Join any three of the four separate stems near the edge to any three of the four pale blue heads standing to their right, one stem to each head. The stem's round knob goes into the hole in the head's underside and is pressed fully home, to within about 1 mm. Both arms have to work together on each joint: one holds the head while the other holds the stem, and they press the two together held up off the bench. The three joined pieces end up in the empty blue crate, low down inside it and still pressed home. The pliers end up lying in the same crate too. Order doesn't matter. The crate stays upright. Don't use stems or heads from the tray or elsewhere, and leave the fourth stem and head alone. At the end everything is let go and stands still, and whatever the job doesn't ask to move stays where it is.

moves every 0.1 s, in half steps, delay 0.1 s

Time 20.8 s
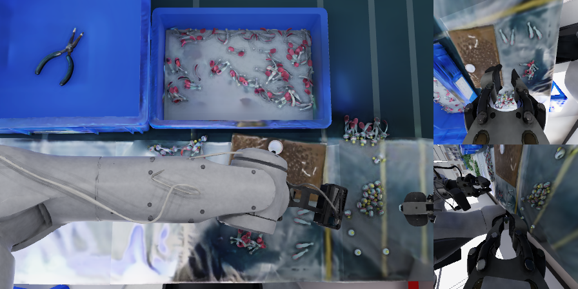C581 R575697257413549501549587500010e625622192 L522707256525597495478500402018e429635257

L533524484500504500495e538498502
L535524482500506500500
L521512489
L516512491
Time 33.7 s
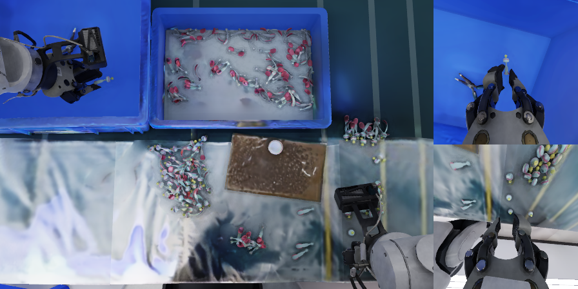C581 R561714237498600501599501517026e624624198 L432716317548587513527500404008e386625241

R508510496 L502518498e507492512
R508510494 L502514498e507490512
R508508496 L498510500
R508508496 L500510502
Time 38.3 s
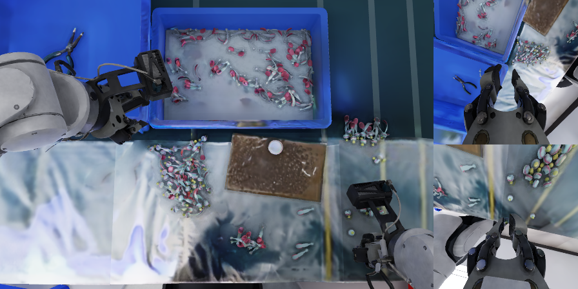C581 R562713238479598500597521514010e626610198 L462684292537592515537500407020e377606238

R538478530498506530492 L551514447e517528515
R534480530498506530492 L555514449498498502500
R532480530496506530492 L551518451498498504500
R528480530496506532492 L553518449498500504500
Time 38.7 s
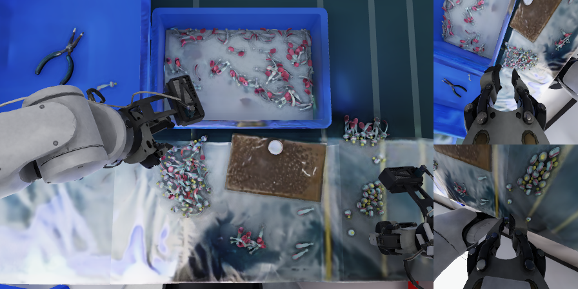C581 R566708244454589499588546510010e626596199 L472686283535593515540499408020e381610242

R526480531498504534492 L551522449496500504500
R524482529498504534492 L551522449496498504500
R520482529496506534492 L549524449
R518482529496506534492 L549524449498500504500e539536522
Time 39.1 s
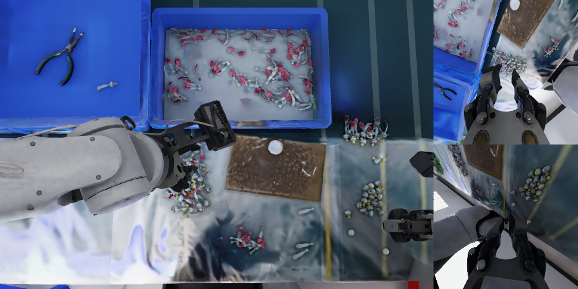C581 R570703249433574499574567505010e626598199 L483690274532594514542499409020e388614247

R518482531498506536492 L549524449e543540522
R516482533498506536492 L553522449496498502500
R514486527500504528492 L551522449
R509488522501502522492 L549524449498500504500
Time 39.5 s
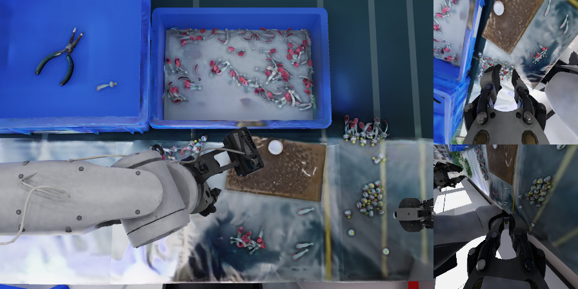C581 R573698255416555500555584500010e627608198 L493694265530594514544499410020e397620252

R505494512501500512492 L547524449498498504496
R500500506 L549524449498498504500
L549524451496498504500
L549524451
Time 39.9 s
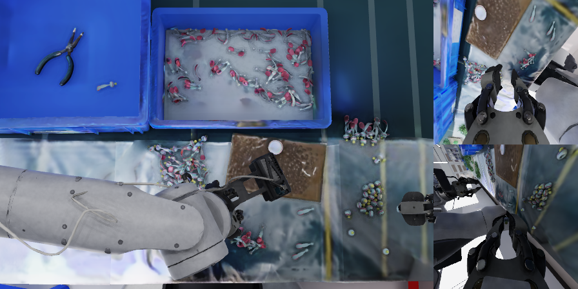C581 R574697257413548501548587499010e626614198 L503699255527595514546500411017e408625256

L549524451498498504500e562542501
L549524449e566542498
R500502496 L553522449496498502500
R500502496 L549524453
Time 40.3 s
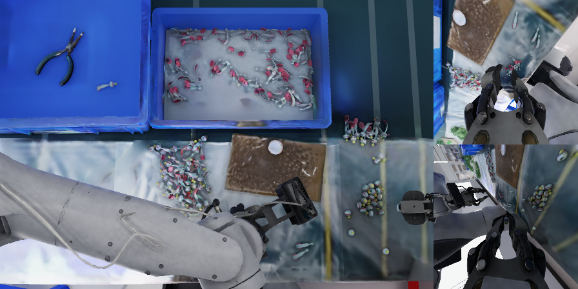C581 R573697257412548501548588500010e626614198 L513703246525596514548500412017e421632257

L549526453498498504500
L549528453
L530518472
L525520479498500502500e529526482
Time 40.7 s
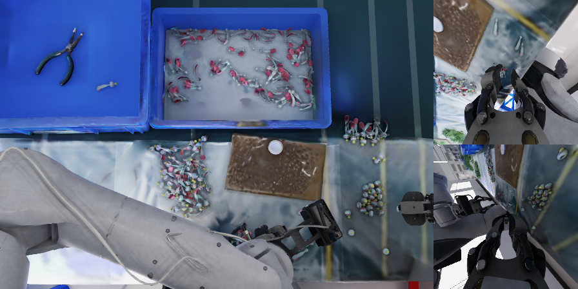C581 R574697257413549501549587500010e626614198 L522707238523596513549500413017e434637256

L527524480e531530480
L530524472
L517514485
L514514493498498502500
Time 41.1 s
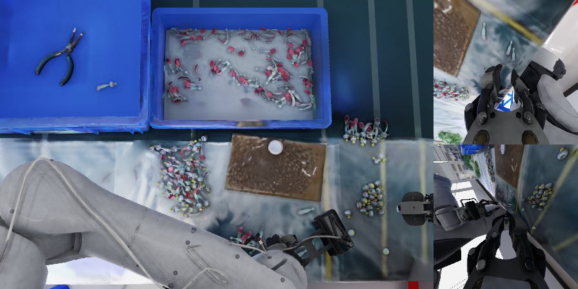C581 R573697257413548501548587500010e626614198 L527711234522597513549500413017e439641253

L514518495
L514518493
L510514493
L508512496e503518486
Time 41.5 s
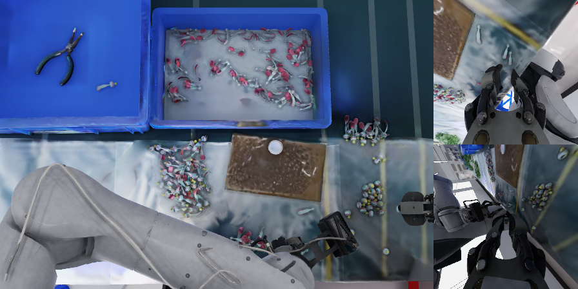C581 R573697257413548501548587500010e626614198 L530714233522597512550500413017e442642251

L508510496e501520484
L508510492
L508508494
L506508496
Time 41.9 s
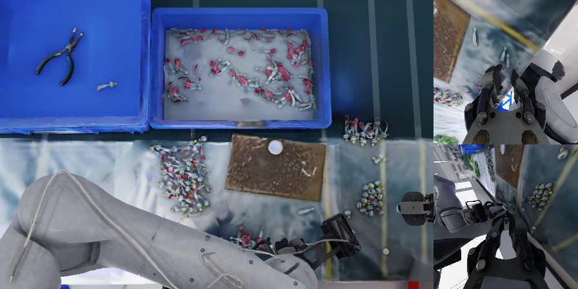C581 R573697257413548501548587500010e626614198 L532716232522597512550500413017e443645249

L504506498
L502504498
hold
hold
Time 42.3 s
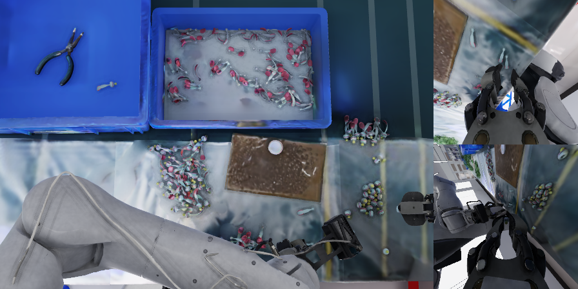C581 R573697257413548501548587500010e626614198 L532717232521597512550500413017e444646248

hold
L500512500
L502522498500502500500
L500526498
L500526498
L498520500e493520482
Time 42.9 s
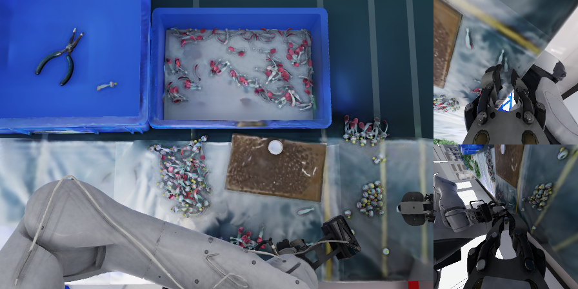C581 R573697257413548501548587500010e626614198 L533720232522597512549500413017e444647247

L498514498e493520482
L498508498
L498506500
L498502502500500500483
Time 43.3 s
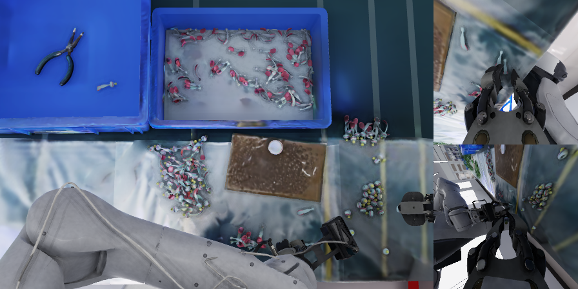C581 R573697257413548501548587500010e626614198 L533723232522597512549500413017e444650244

L498500500500500500483
L498500502500500500492
L498500502500500500492
L498500502500500500492
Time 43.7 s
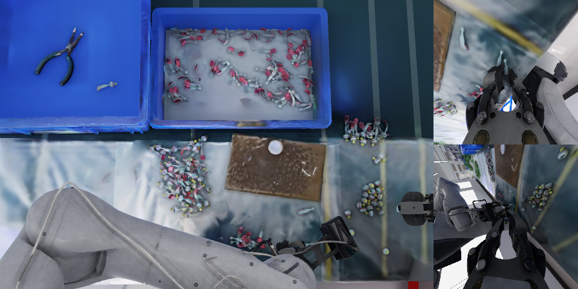C581 R573697257413548501548587500010e626614198 L533723232522597512549500413008e443650245

R482496505 L494474504502500498492
R463492510 L488448507502502496492
R443486515 L479446523503508486492
R433482520 L472458538507512478492
R429480520 L463472546507512474492e391504492
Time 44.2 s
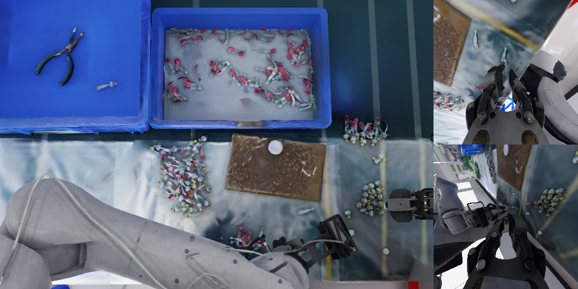C581 R566696258413549501549587499010e626615198 L530715234529595513545498411008e436648247

R427480520 L465474546506512472492e389504482
R427480520 L460480544506510472492
R427480520 L462478544506512472492
R427480522 L460478544506512472492
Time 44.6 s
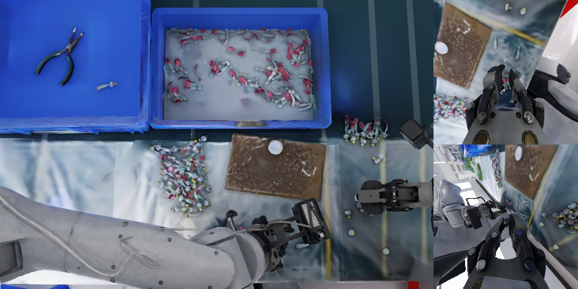C581 R552693262413549500549587499010e625619199 L523710243550586513534495406008e415647245

R427480522 L461478546506512472492
R427478522 L459480546507512474492
R425478520 L459480548509512473492
R425478520 L459478550508512471492
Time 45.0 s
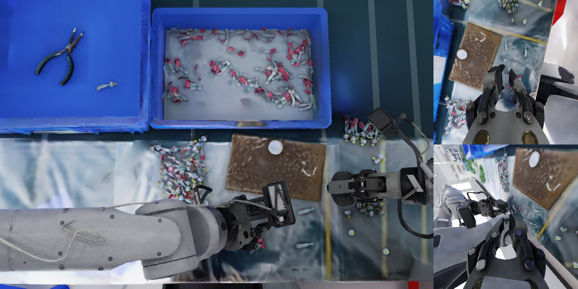C581 R539690265413550500550587499010e623627201 L517705252568572511523493403008e397642240

R425478520 L459480552509510473492
R425480520 L459482554509510473492
R425480520 L461480552509512473492e467486476
R453486511 L472492536505506486492e481496483
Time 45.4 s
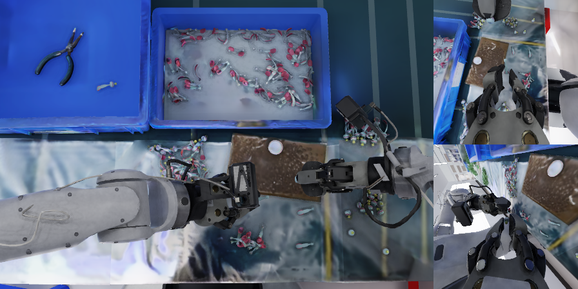C581 R525687269413550501550587499010e619635204 L510700260583556506511495401008e388637235

R456488508 L476494529503504488492
R457496510 L479486523503508482492
R450492509 L474490536505506484492
R468494506 L483496523504502492492
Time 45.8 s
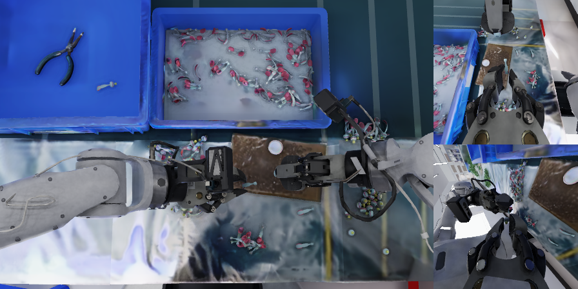C581 R517686271413549501549587500010e616641207 L505698266589545503505497400008e385635233

R476500501 L489496517502502496492
R478506501 L493494512502504494492
R476508499 L491494515502502494492
R480506501 L493496510502502494492
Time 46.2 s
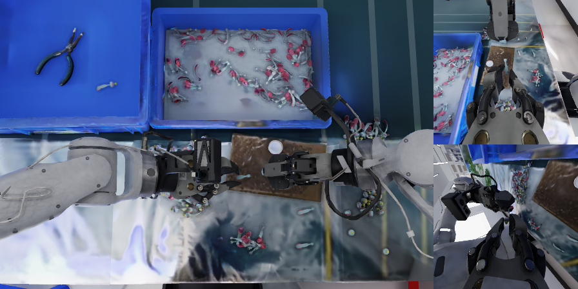C581 R512686271413549501549587500010e613644209 L503697269591541502503498400008e384635233

R484506503 L494496508
R486504503 L494498508502500498492
R486504503 L496496506502502496492
R488504501 L496496506
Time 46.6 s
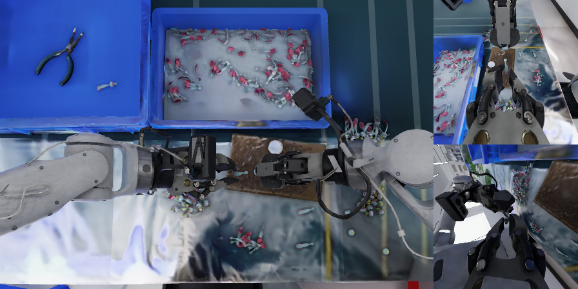C581 R509687272413549501549587500010e612646210 L502696270593538501502499400008e384635233

R488506501 L496498508502502498492
R492504500 L498496506
R494502500 L500498504
hold
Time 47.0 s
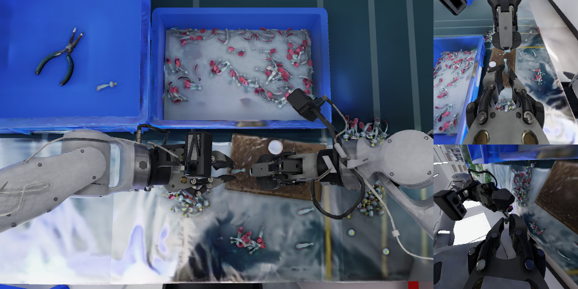C581 R508688272413548501548587500010e611647211 L501696271593537500501500400008e384635233

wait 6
R496502504
R494504506
R490506503
R490506501
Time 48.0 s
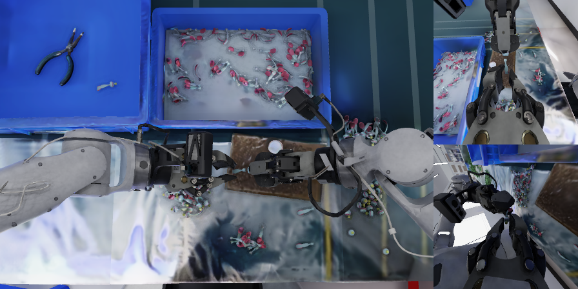C581 R507689273413549501549587500010e610648211 L501696271593536500500500400008e385635233

R490506499
R490506499
R492504498
R492504498
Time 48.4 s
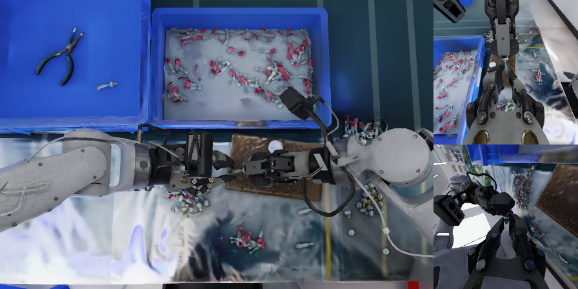C581 R505690273413548501548587500010e609649212 L501696271593536500500500400008e385635233

R492504498
R492504498
R494502496
R496500496 L502496498
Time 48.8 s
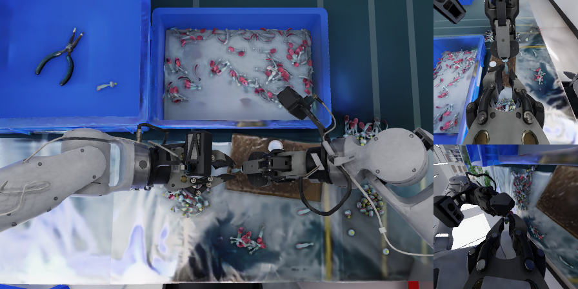C581 R504690273413549501549587500010e608650212 L501696272593537501501500400008e384635233

R498500496 L502496498
R498500496 L502496498
R498500496 L504496498
R498500496 L504496498
R498500496 L502496498
R498500496500500500518 L502498498
R498500496500500500518 L502498498
R498500496500500500514
L498504502
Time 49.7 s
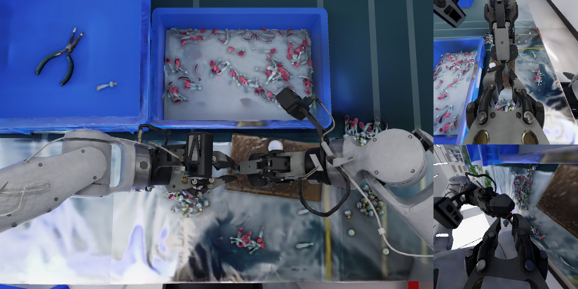C581 R504690273413549501549587500025e608650212 L501695271593536500500500400008e384635233

L496504502
L496504502
L498504502
R512494501 L485496515498494504492
R522488501 L471490526496490506492
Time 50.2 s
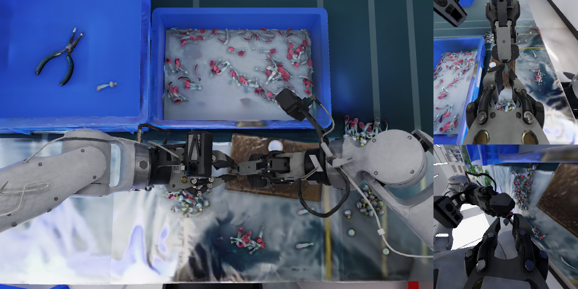C581 R504690272413549501549587500026e608650212 L501696272593537501501499400008e384634233

R534486500500500498500 L458480540497486510492
R540486498500498494500 L452478545497486512492
R544494492501498488500 L451474549497484510492
R543502490503498482500 L451476547497484510492
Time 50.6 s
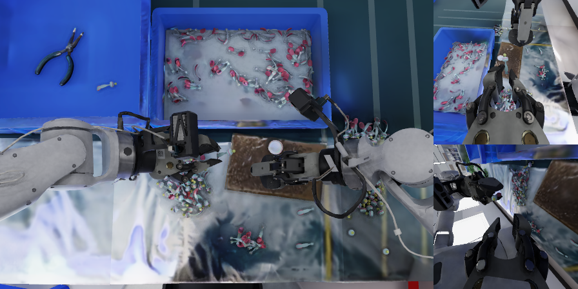C581 R510688271414551500551586500026e612646211 L493692279590543508511496401008e380630231

R541508486503498478500 L451478547497484512492
R539510484503496478500 L451476547497484512492
R537510482505496478500 L449478549497484512492
R537514482503496476500 L449480549497484512492
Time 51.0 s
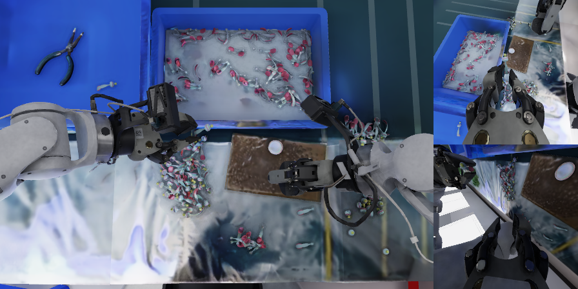C581 R518690268423563500563577502026e616640209 L483688288584551516522494403008e376624230

R537516480503496476500 L449484549497484512492e489490489
R535514482503496478500 L449486549497484512492e491492490
R535514480503496478500 L447492549495484512492
R533514480503496478500 L447496549495482512492
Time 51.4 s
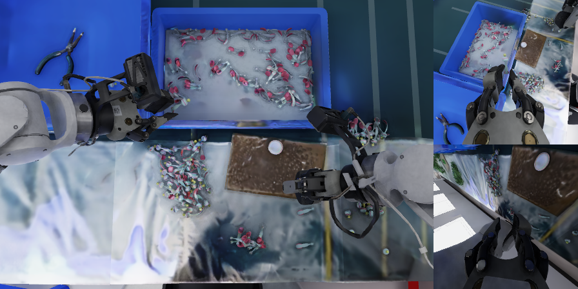C581 R525694265434575499575566505026e618636208 L473685298577559523533494406008e374621228

R533516480503496476500 L447494553497482512492
R533516480503496476500 L447496549497484512492
R533514480503494478500 L445498551497484514492
R533514480501496478500 L445500551497482514492
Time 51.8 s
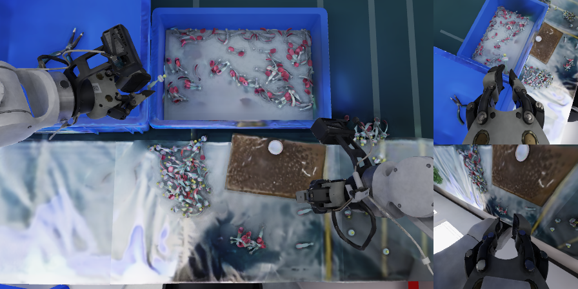C581 R532697261448585499585552508026e620632208 L462685307568567529544494411008e374619229

R533514482501496478500 L447498551497482512492
R533514482503496478500 L451498549495484512492
R533514480503496476500 L449498551495484512492
R533514478503496476500 L451500551497484512492e511508511
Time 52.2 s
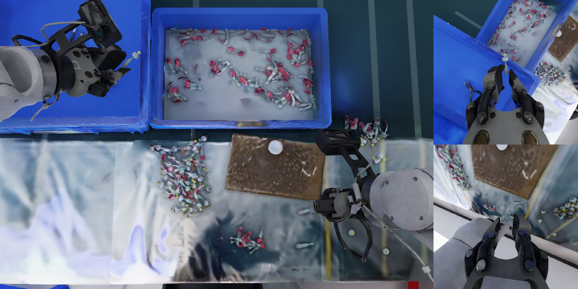C581 R539700257463593499592537511026e621630208 L451685317557574534555496417008e375618231

R531514480503496478500 L451510549497484510492e513512513
R533514480501496478500 L454520545497484510492
R533516480501496478500 L458538538497486510492
R533516482503496480500 L466548534496490508492
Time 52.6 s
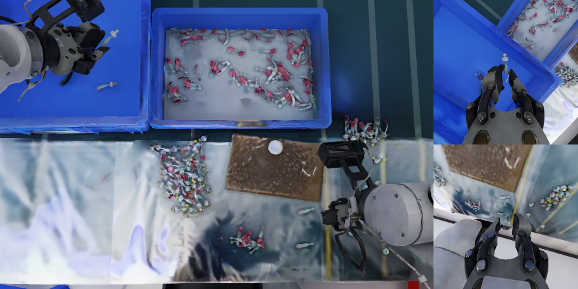C581 R546704253479598500597521514026e621629208 L441688326547579539565499424008e377619234

R533518480501496480500 L473562522496494504492
R533520480501496480500 L483570513
R529524480501496484500 L488574507
R527526480499496488500 L492576504
